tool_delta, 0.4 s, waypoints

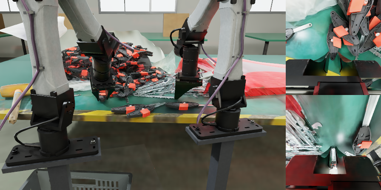R 140 302 784, -1 100 -1, -16 -1 -99, 12. L -157 294 758, -20 77 61, 95 -1 32, 29. Camera 316, 0 36 93, 100 0 0

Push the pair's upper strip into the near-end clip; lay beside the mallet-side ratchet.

R534515494499500500488 L513464471500467501471
